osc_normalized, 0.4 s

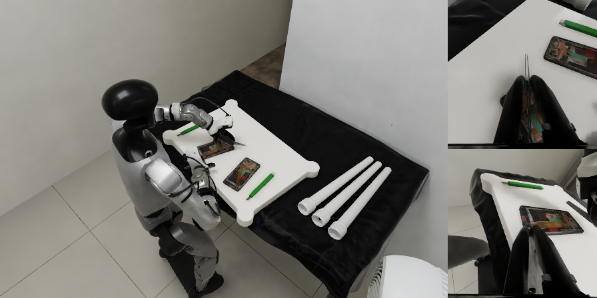R 230 63 56, 48 79 -38, 87 -38 31, 0. L 377 40 85, 53 -53 -66, -73 -69 -4, 6. Camera -189 -674 1015, 40 55 -73, 81 -59 0

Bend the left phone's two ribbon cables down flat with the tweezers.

[0.000, 0.000, 0.000, 0.000, 0.000, 0.000, 1.00, 0.086, -0.106, -0.028, -0.054, -0.035, 0.265, 1.00]
